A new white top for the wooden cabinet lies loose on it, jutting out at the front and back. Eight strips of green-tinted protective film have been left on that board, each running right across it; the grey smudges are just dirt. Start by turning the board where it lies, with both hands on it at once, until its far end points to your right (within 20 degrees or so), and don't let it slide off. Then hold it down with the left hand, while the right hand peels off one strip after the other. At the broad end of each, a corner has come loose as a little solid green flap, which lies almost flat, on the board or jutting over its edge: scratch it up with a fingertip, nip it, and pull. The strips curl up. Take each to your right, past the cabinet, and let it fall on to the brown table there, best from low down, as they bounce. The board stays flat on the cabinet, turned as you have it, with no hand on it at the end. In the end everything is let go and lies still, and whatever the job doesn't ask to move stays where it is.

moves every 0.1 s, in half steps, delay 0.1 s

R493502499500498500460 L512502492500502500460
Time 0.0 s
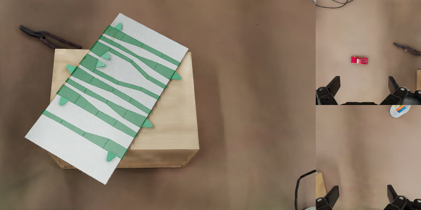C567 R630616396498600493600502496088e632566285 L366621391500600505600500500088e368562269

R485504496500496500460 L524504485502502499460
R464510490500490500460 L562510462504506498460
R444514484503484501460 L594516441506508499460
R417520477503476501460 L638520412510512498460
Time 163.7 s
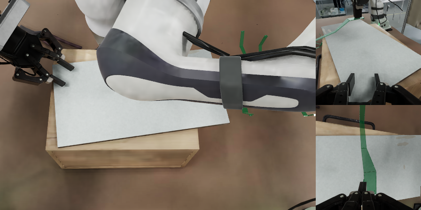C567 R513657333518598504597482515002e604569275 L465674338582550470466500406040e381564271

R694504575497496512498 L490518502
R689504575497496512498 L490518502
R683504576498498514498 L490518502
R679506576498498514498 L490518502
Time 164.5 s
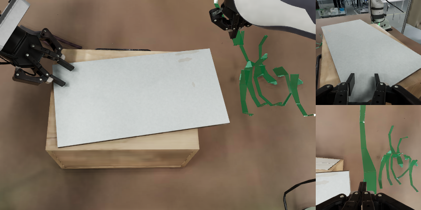C567 R566659366510599503598489515002e622562268 L465674338582550470466500406040e381564271

R608638547498496514498 L490518502
R585666535496498515498 L490518502
R560686525496498515498 L490518502
R549696519496498515498 L490518502
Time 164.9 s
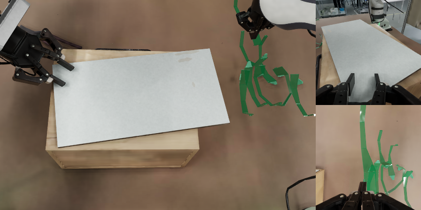C567 R583680375506600502599494516002e623564275 L465674338582550470466500406040e381564271

R539682517497498512498 L490518502
R534664515497500512498 L490518502
R525620511499500512498 L490518502
R516582506500500509498 L490518502
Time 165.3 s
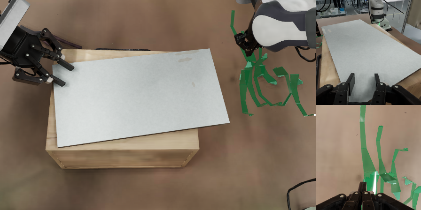C567 R588707379502600500599498517002e620569288 L465674338582550470466500406040e381564271

R509542500502500508498 L490518502
R501512497502500508498 L490518502
R500498496501500506498 L490518502
R500494496501502506498 L490518502
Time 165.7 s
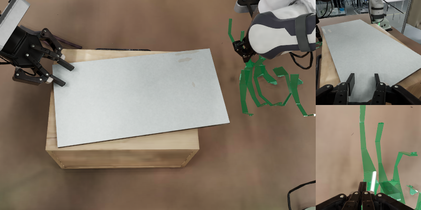C567 R589712379502600500599498517002e620572293 L465674338582550470466500406040e381564271

R499494494501502506498 L490518502
R501494493501502506498 L490518502
R501494493 L490518502
R503496492 L490518502
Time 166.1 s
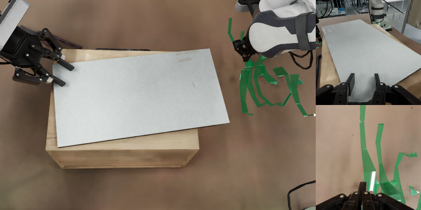C567 R589712380500600500599500516002e620572293 L465674338582550470466500406040e381564271

R501496488 L490518502
R499496489 L490518502
R498496492 L490518502
R497498495 L490518502
